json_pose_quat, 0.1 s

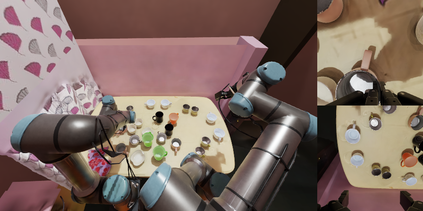R 376 -318 416, 48 1 -88, 0 100 1, 88. L 456 364 35, 0 0 -100, 33 95 0, 6. Camera -129 47 932, 67 0 -74, -1 -100 -1
{"right": {"position": [0.376, -0.318, 0.416], "rotation": [0.250, 0.002, 0.968, 0.005], "gripper": 0.088}, "left": {"position": [0.456, 0.364, 0.035], "rotation": [0.002, 0.166, 0.986, 0.002], "gripper": 0.006}}

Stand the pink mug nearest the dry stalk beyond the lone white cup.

{"left": {"position": [0.455, 0.364, 0.051], "rotation": [-0.001, 0.166, 0.986, 0.001], "gripper": 0.000}}
